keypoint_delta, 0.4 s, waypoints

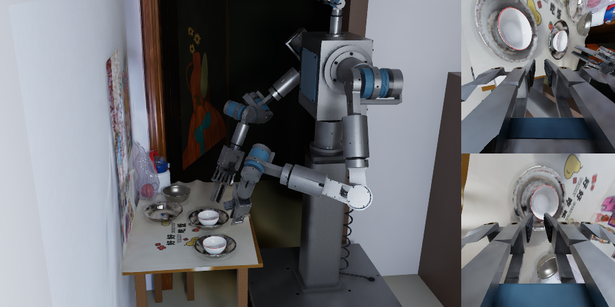R -59 850 1808, -35 92 -19, -81 -40 -44, 20. L 12 816 1563, -13 75 65, -15 -66 73, 18. Camera 941, 0 34 94, 100 0 0

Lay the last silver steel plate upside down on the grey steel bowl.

R506542580404454468403387477 L500500500499497503501503497
